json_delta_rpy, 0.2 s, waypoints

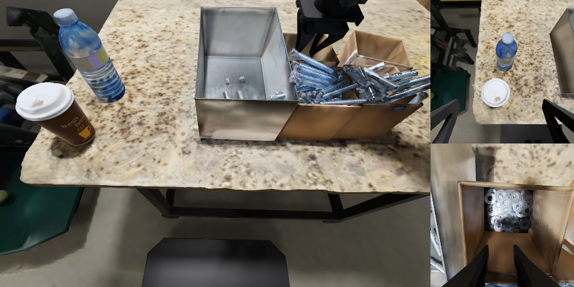R 609 -167 116, 15 3 -99, 4 -100 -2, 30. L 421 302 273, 65 0 -76, 1 -100 0, 99. Base. Camera 219 24 358, 52 -1 -85, 2 -100 2

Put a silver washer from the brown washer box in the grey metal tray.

{"right": {"position": {"x": 18.6, "y": 5.5, "z": -25.8}, "rotation": {"roll": 3.6, "pitch": -2.9, "yaw": 0.9}, "grip": 0.31}, "left": {"position": {"x": 0.0, "y": 0.0, "z": -0.3}}}
